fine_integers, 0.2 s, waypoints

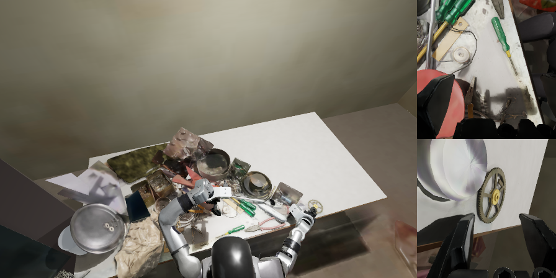R 285 -464 39, 59 -62 -51, 35 -38 86, 42. L 263 20 205, -15 -42 -90, -99 9 12, 81. Camera -84 57 1112, 63 1 -78, -1 -100 -2
28463,-46433,3918,19923,7851,4531,4159,26340,1951,20455,18626,-19791,2954,8084

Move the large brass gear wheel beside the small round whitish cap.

27287,-45053,7848,19835,7746,4540,4228,26339,1958,20457,18630,-19782,2952,8135
